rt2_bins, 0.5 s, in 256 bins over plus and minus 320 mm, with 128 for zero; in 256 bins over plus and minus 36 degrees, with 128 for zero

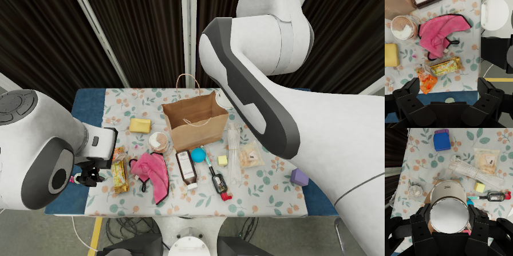R 559 -117 357, 1 5 -100, -93 -36 -3, 54. L 325 247 298, -2 0 -100, -100 0 2, 85. Camera 198 -21 880, 39 3 -92, 4 -100 -1

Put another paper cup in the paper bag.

0 118 173 127 127 129 128 93 128 128 128 128 128 128 0
